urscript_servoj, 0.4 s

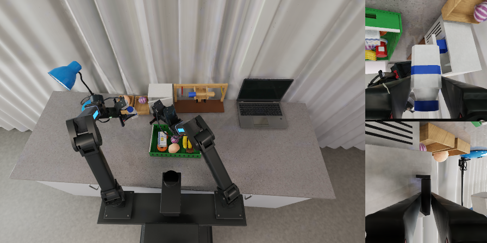R joints 34 143 84 40 -9 -3, 511 127 136, 69 65 -32, -69 73 0, 14. L joints 17 122 82 -32 56 79, 458 241 190, 40 -74 -53, 91 39 14, 40. Camera -133 -39 1094, 50 0 -86, 0 -100 0
servoj([0.5950, 2.4898, 1.4630, 0.7058, -0.1560, -0.0500]) # right
rq_move(212) # right
servoj([0.3024, 2.1235, 1.4245, -0.5629, 0.9764, 1.3870]) # left
rq_move(133) # left

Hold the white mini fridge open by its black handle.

servoj([0.4449, 2.3184, 1.0971, 0.8425, -0.4889, -0.1979]) # right
rq_move(255) # right
rq_move(255) # left
